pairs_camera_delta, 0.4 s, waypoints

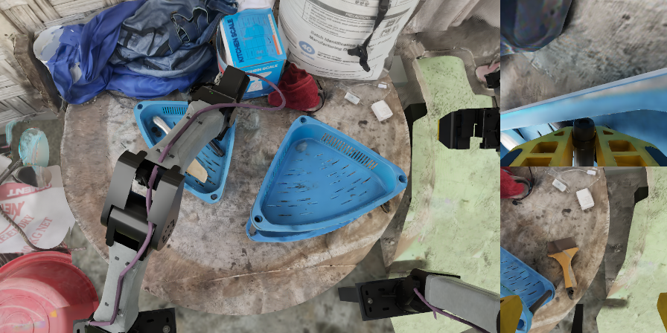R 389 -68 613, -9 -15 98, 99 -6 9, 94. L -126 -117 884, -37 -8 93, 82 45 37, 14. Camera 832, 7 -33 -94

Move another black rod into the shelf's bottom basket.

R: position x=+0 y=+0 z=+0 | L: position x=+11 y=+0 z=-25 rotation rx=+0.1 ry=+0.2 rz=-0.2 grip=-7
